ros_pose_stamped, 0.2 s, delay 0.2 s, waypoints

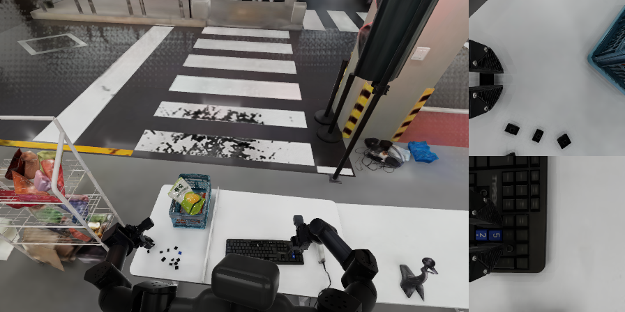R 430 -293 34, 3 0 -100, 5 -100 0, 21. L 427 521 20, 21 -27 -94, -79 -61 0, 15. Camera -101 31 1332, 69 3 -72, 6 -100 2
right_pose: {position: {x: 0.4295, y: -0.2926, z: 0.0340}, orientation: {x: -1.000, y: -0.023, z: -0.017, w: 0.002}}
right_gripper: {position: 0.0206}
left_pose: {position: {x: 0.4267, y: 0.5207, z: 0.0203}, orientation: {x: 0.885, y: -0.432, z: 0.158, w: 0.077}}
left_gripper: {position: 0.0152}

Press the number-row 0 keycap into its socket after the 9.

right_pose: {position: {x: 0.4295, y: -0.2926, z: 0.0380}, orientation: {x: -1.000, y: -0.023, z: -0.018, w: 0.001}}
right_gripper: {position: 0.0029}
left_pose: {position: {x: 0.4264, y: 0.5215, z: 0.0200}, orientation: {x: 0.883, y: -0.433, z: 0.164, w: 0.081}}
left_gripper: {position: 0.0063}
